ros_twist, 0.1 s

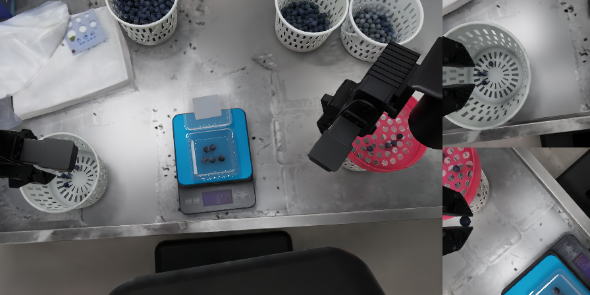R 334 -229 210, 1 -1 -100, 65 76 0, 13. L 303 348 171, 0 0 -100, -98 17 0, 22. Camera 158 2 919, 21 -1 -98, -7 -100 0

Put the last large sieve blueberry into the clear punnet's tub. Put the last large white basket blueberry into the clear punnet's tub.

right_twist: {linear: {x: 0.028, y: 0.226, z: -0.040}, angular: {x: -0.06, y: 0.00, z: -0.50}}
right_gripper: {position: 0.012}
left_twist: {linear: {x: 0.000, y: 0.000, z: 0.000}, angular: {x: 0.00, y: 0.00, z: 0.00}}
left_gripper: {position: 0.022}
